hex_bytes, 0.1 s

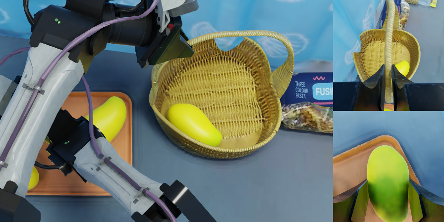R -281 1010 354, -70 54 46, 46 -15 88, 59. L 32 793 389, 89 44 11, 17 -12 -98, 9. Camera 1047, 0 94 33, 100 0 0

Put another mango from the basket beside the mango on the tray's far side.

7FB7FE803800800800CA0800800800800800800FFF
